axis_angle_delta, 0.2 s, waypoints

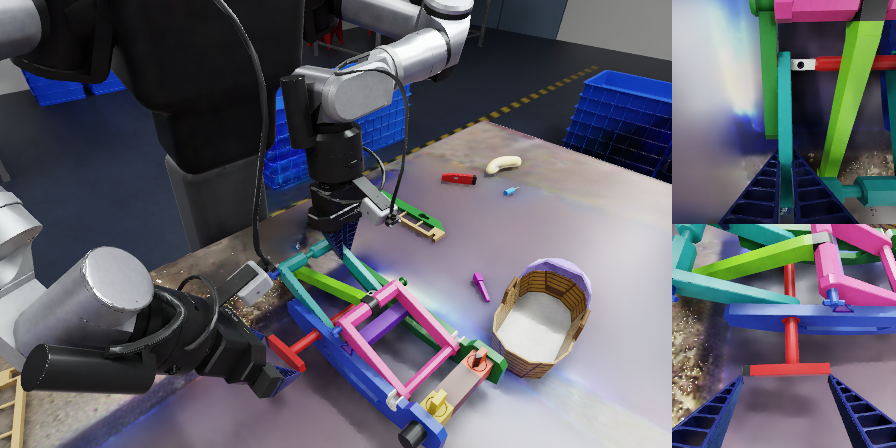R 397 -162 54, 1 70 -72, 100 4 5, 87. L 313 38 75, 19 0 -98, 4 -100 1, 12. Camera 720 -321 550, -61 51 -60, 64 77 0

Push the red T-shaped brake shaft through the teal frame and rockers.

right position: -0.1 0.4 0.0; rotation: 0.10 0.24 0.97 0.2; gripper: 4.6
left position: 0.0 0.0 0.0; rotation: -0.45 -0.29 0.84 0.1; gripper: 0.0
